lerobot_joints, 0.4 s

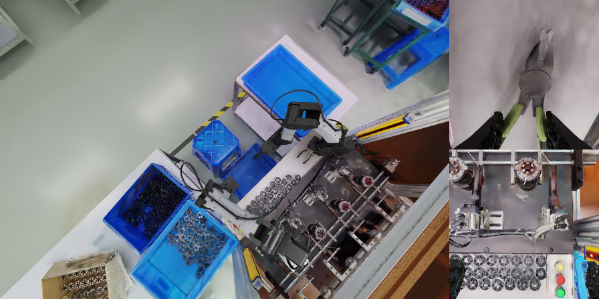R joints 15 78 100 -83 8 13, 279 -170 312, 49 -1 -87, -1 -100 0, 94. L joints 30 77 41 -54 2 -68, 170 314 34, 1 -3 -100, 99 13 0, 36. Camera -31 -166 1075, -13 12 -98, 69 73 0
{"right_j1.pos": 14.8, "right_j2.pos": 77.7, "right_j3.pos": 99.8, "right_j4.pos": -83.5, "right_j5.pos": 8.3, "right_j6.pos": 13.4, "right_grip.pos": 100, "left_j1.pos": 30.1, "left_j2.pos": 77.3, "left_j3.pos": 40.9, "left_j4.pos": -53.8, "left_j5.pos": 1.8, "left_j6.pos": -68.2, "left_grip.pos": 38}

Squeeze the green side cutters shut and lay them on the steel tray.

{"right_j1.pos": 14.8, "right_j2.pos": 77.7, "right_j3.pos": 99.8, "right_j4.pos": -83.5, "right_j5.pos": 8.3, "right_j6.pos": 13.4, "right_grip.pos": 100, "left_j1.pos": 31.0, "left_j2.pos": 79.9, "left_j3.pos": 41.1, "left_j4.pos": -51.4, "left_j5.pos": 0.0, "left_j6.pos": -68.2, "left_grip.pos": 0}
